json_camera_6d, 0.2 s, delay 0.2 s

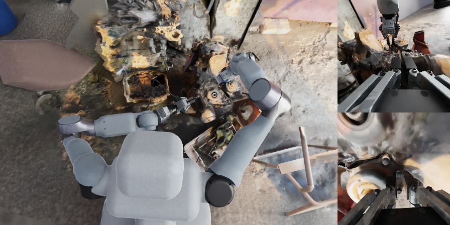R 320 -194 1386, -6 12 99, -53 -85 7, 13. L 146 -79 1238, 83 -41 38, 46 89 -5, 6. Camera 1575, 1 -35 -94
{"right": {"position": [0.320, -0.194, 1.386], "rotation": [-0.847, 0.520, -0.113, -0.528, -0.847, 0.066], "gripper": 0.013}, "left": {"position": [0.146, -0.079, 1.238], "rotation": [0.313, -0.214, -0.925, 0.458, 0.887, -0.050], "gripper": 0.006}}

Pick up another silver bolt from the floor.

{"right": {"position": [0.321, -0.194, 1.386], "rotation": [-0.847, 0.520, -0.110, -0.529, -0.846, 0.066], "gripper": 0.025}, "left": {"position": [0.151, -0.080, 1.236], "rotation": [0.312, -0.213, -0.926, 0.455, 0.889, -0.051], "gripper": 0.000}}
